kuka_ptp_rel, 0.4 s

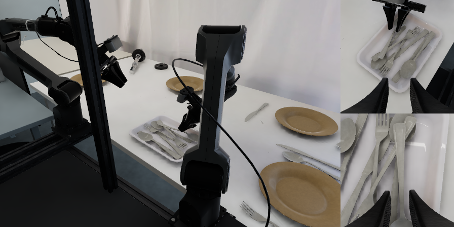R joints 25 114 -58 50 52 -111, 248 -40 47, -19 56 -81, 97 21 -9, 21. L joints -67 36 -33 7 47 -13, 114 127 219, 39 -56 -74, -82 -57 0, 25. Camera -320 -487 510, 65 58 -49, 67 -74 0

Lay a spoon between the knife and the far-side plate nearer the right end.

R: PTP_REL {A1 1.14, A2 1.32, A3 0.28, A4 1.58, A5 -1.54, A6 -1.04}
R: GRIP(20.3)
L: GRIP(24.7)
